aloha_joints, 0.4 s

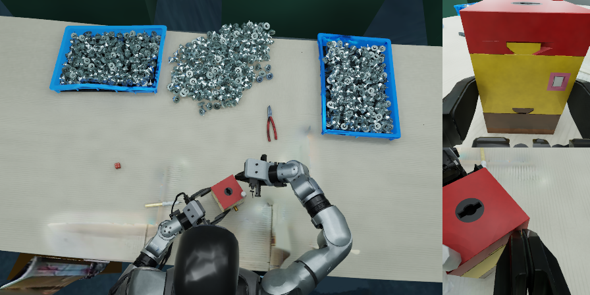R joints -68 -58 59 13 47 4 59, 298 -48 115, 0 82 -57, 100 -1 -1, 0. L joints -4 28 -26 -9 -16 -9 -25, 239 0 63, 58 -81 -8, -81 -58 0, 72. Camera 42 -8 1158, 31 1 -95, 7 -100 1
[-0.062, 0.495, -0.462, -0.152, -0.286, -0.163, -0.434, 0.88, -1.181, -1.007, 1.035, 0.221, 0.820, 0.069, 1.025, 0.00]

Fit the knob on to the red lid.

[-0.062, 0.495, -0.462, -0.152, -0.286, -0.163, -0.434, 0.38, -1.327, -1.012, 1.096, 0.237, 0.738, 0.196, 1.096, 0.00]
